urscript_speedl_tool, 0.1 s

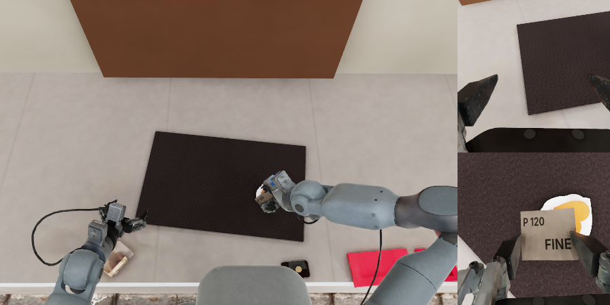R 136 1271 491, -28 90 32, 75 -1 66, 57. L -300 1162 433, 21 58 79, 96 3 -28, 101. Camera 1353, 0 88 47, 100 0 0

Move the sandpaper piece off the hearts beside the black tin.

speedl(in_tool([-0.066, -0.100, -0.039, -0.02, 0.02, 0.00]), a=5) # right
rq_move(121) # right
speedl(in_tool([0.000, 0.000, 0.000, 0.00, 0.00, 0.00]), a=5) # left
rq_move(0) # left
